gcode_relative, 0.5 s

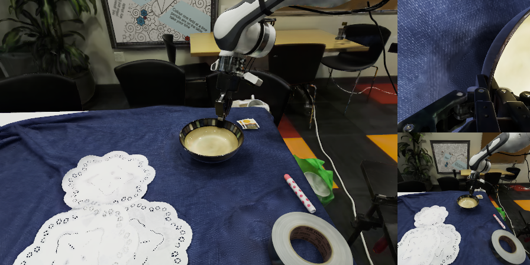R 640 -275 77, 4 39 -92, 8 92 39, 7. Camera 502 354 479, 27 -78 -56, -95 -32 -2

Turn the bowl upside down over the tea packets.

G91 G1 X-15.0 Y-26.8 Z69.1 A-23.5 B2.2 C-0.6 S0.0
